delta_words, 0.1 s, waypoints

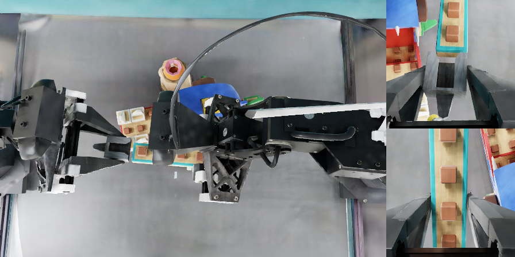R 12 479 9, -38 91 -15, 6 18 98, 31. L -129 466 23, 79 60 -11, 0 -19 -98, 36. Camera 721, 0 99 12, 100 0 0

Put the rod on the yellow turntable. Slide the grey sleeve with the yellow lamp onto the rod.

R near 1 cw 1 close 31 L right 4 down 1 near 3 tipaway 0 close 36
